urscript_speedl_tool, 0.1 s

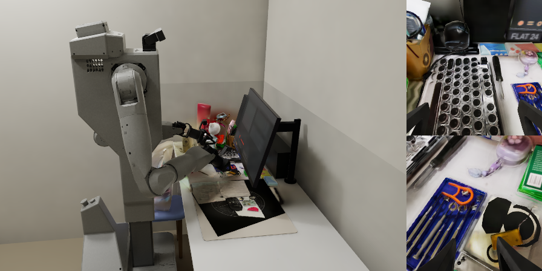R 132 856 1819, 54 66 53, 63 9 -77, 41. L 54 762 2006, 92 38 10, 12 -2 -99, 89. Camera 893, 0 34 94, 100 0 0

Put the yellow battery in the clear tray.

speedl(in_tool([-0.003, 0.019, -0.007, 0.20, -0.07, -0.11]), a=5) # right
rq_move(138) # right
speedl(in_tool([0.000, 0.000, 0.000, 0.00, 0.00, 0.00]), a=5) # left
rq_move(0) # left
